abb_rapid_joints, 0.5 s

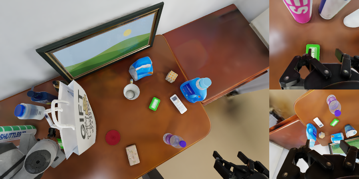R joints -4 -63 -6 -160 -3 127 -9, 351 -361 397, 49 -2 -87, -1 100 -3, 89. L joints -5 -6 16 -167 58 160 46, 333 373 56, 8 29 -96, 100 -2 8, 74. Camera 448 35 904, 22 -10 -97, 5 -99 12
T_ROB_R: MoveAbsJ [-3.7,-62.8,-6.0,-160.0,-3.3,126.6,-9.0], vmax, fine, tool0;
T_ROB_R: g_MoveTo 88.7;
T_ROB_L: MoveAbsJ [-4.6,-5.9,16.3,-166.9,57.9,160.1,45.8], vmax, fine, tool0;
T_ROB_L: g_MoveTo 74.4;

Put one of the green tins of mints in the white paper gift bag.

T_ROB_L: MoveAbsJ [-6.5,-7.1,16.6,-169.2,50.6,160.5,52.5], vmax, fine, tool0;
T_ROB_L: g_MoveTo 74.9;
